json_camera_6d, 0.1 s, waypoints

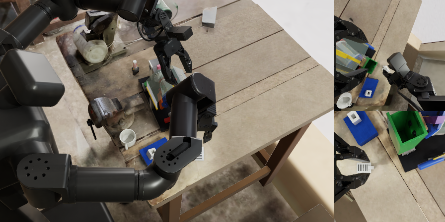R 120 106 1307, -1 54 84, 100 1 0, 34. L 57 -118 1272, 41 77 49, -62 63 -47, 76. Camera 1211, 0 -55 -84
{"right": {"position": [0.120, 0.106, 1.307], "rotation": [0.008, -0.845, 0.535, 1.000, 0.011, 0.002], "gripper": 0.034}, "left": {"position": [0.057, -0.118, 1.272], "rotation": [0.675, 0.110, -0.729, -0.615, 0.630, -0.474], "gripper": 0.076}}

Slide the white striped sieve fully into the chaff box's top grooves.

{"right": {"position": [0.121, 0.106, 1.310], "rotation": [0.006, -0.842, 0.540, 1.000, 0.006, -0.001], "gripper": 0.034}, "left": {"position": [0.057, -0.118, 1.273], "rotation": [0.676, 0.110, -0.729, -0.615, 0.629, -0.475], "gripper": 0.076}}
